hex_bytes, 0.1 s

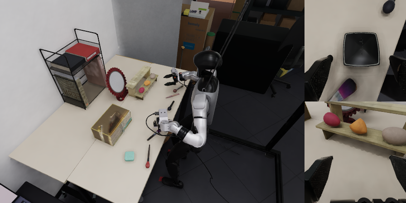R 101 883 1097, -95 30 1, 0 -2 100, 82. L 62 923 730, -6 66 75, 100 -1 9, 82. Camera 974, 0 71 70, 100 0 0

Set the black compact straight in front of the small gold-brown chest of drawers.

8008008008008008000007F080E8537E0808801000
